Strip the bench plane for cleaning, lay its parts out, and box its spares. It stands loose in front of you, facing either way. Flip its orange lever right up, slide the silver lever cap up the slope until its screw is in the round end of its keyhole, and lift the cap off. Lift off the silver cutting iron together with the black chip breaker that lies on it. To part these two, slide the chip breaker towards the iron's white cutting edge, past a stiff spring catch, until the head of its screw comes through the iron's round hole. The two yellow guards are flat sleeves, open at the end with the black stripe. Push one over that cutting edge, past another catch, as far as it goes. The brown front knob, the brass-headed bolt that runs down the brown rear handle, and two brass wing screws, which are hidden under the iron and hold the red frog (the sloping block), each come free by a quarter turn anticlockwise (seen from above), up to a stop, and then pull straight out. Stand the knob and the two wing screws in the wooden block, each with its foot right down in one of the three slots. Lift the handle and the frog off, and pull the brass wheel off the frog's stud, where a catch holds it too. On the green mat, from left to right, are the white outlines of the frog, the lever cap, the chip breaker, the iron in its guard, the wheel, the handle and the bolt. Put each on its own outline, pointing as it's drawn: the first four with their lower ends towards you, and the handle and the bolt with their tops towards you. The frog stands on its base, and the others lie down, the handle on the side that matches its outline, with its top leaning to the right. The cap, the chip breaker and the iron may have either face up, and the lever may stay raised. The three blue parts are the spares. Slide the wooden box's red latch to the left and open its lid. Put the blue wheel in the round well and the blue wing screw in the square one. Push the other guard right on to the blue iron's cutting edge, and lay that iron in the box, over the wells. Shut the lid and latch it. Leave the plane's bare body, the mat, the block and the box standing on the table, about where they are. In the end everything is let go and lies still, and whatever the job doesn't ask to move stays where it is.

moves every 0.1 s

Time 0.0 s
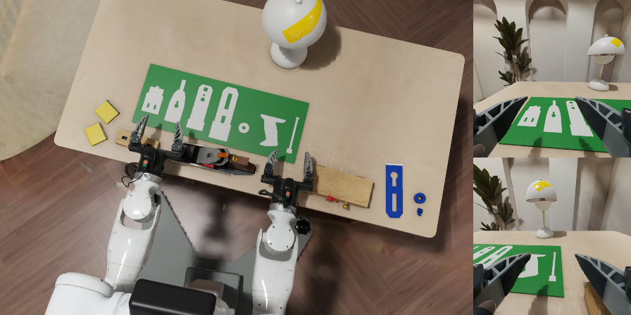C578 R537829324518513597598503482085e512804184 L444822345520507598598500480084e415805205

L499493502498500504460
L499487503497500509460
L499479504497501514461
L500479505495502516480
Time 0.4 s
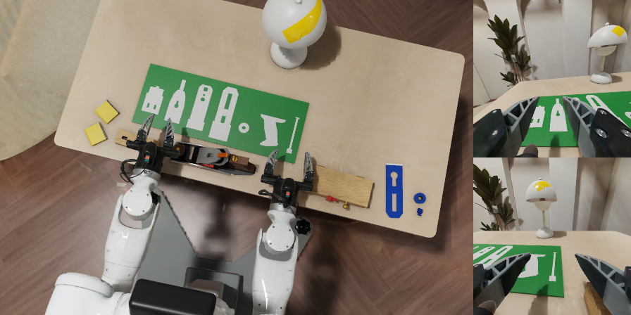C578 R537829324518513597598503482085e512804184 L444818345519517597597513479037e413805206

L501478505496503517492
L503479505496503517500
L503482504496504517500
L504482504496505517500
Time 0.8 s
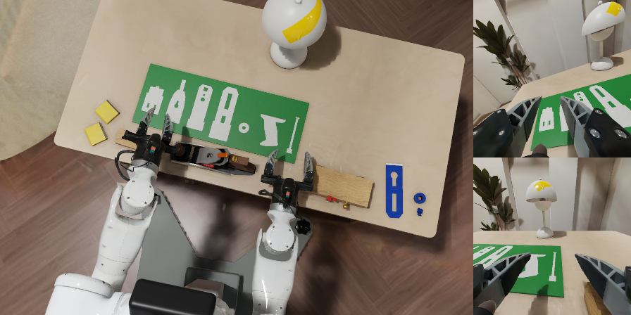C578 R537829324518513597598503482085e512804184 L444812347517529594590535473033e407805213

L503484503496505517500
L505484503496505517500
L505486503496505517500
L506485504496506516500
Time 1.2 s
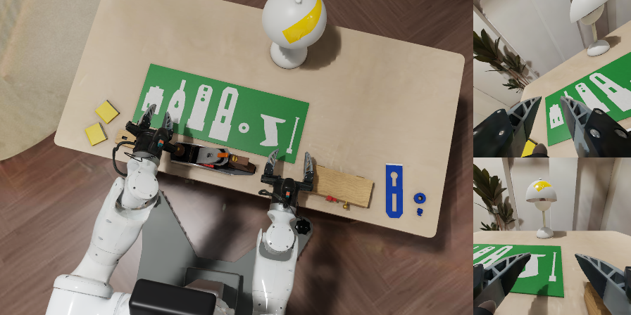C578 R537829324518513597598503482085e512804184 L445807348515541590576553463033e398804224

L505487503495507516500
L505487503496507516500
L506488503496507517500e495493530
L507489502495508517500e513501522
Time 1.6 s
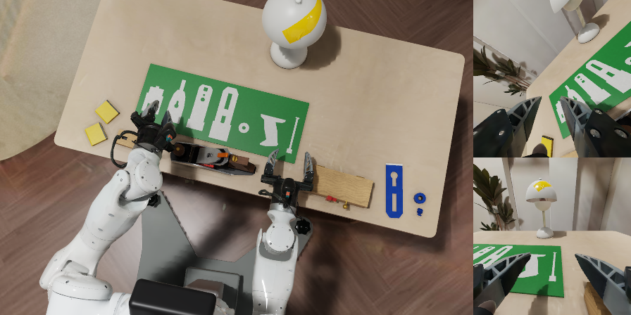C578 R537829324518513597598503482085e512804184 L446804348513551585556567451033e392800237

L508490501494508514500
L507491502494508513500
L506492502495508515500e496488531
L506492502495508515500e496485532
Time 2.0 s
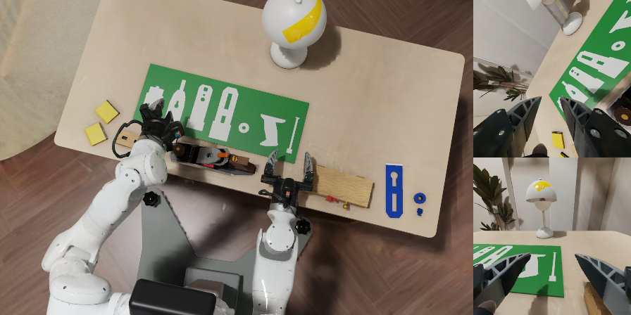C578 R537829324518513597598503482085e512804184 L449801348511562578536571439033e393797248

L508493501494509515500
L507493501494510515500
L507494501494510514500e503485526
L506494501494510514500e509490522
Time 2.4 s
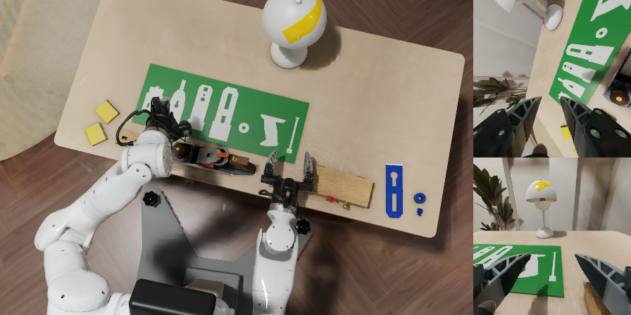C578 R537829324518513597598503482085e512804184 L452800347507571570511569428033e390788262

L510496499493510513500
L510495500493510513500
L504494502494510515500e482436541
L508495499492510513500
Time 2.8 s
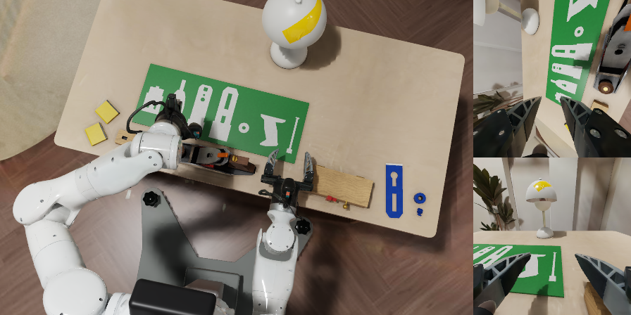C578 R537829324518513597598503482085e512804184 L458800345505581559488559420033e386768277

L511496498490508512500
L514497496488506511500
L518498494486502509500
L521499492485500507500
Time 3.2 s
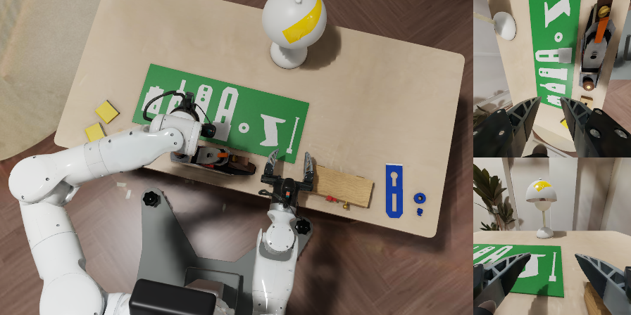C578 R537829324518513597598503482085e512804184 L465801341497592540475538411033e393748288

L522500489485499507500
L523503486484498507500
L524504484485498507500
L524505483486498506500
